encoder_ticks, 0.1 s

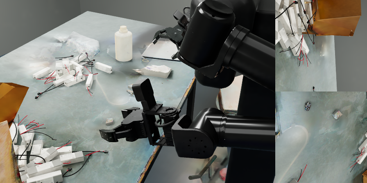R joints 71 -50 -45 -127 -14 -7 45, 283 -343 189, 50 58 -64, 87 -34 36, 107. L joints 73 11 8 -149 9 3 -3, 255 230 199, 95 -15 -28, -15 -99 -1, 107. Camera -115 939 753, 32 -81 -49, -93 -37 0
2855,1476,1541,606,1887,1973,2556,107,2879,2169,2135,356,2149,2079,2017,107

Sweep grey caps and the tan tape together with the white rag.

2842,1413,1518,677,1904,1912,2619,107,2879,2169,2135,356,2149,2079,2017,107
